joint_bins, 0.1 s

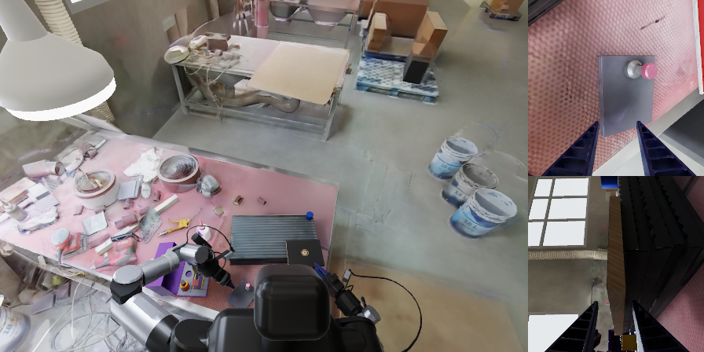R joints 11 -29 4 -81 -153 50 -133, 364 -227 104, 86 51 1, 1 0 -100, 37. L joints -59 72 -77 -99 113 52 101, 291 166 72, -14 -51 -85, -54 -68 50, 42. Camera -73 43 1234, 66 -3 -75, -2 -100 2

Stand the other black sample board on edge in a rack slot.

127 128 129 128 128 126 129 89 128 128 128 128 128 128 128 105
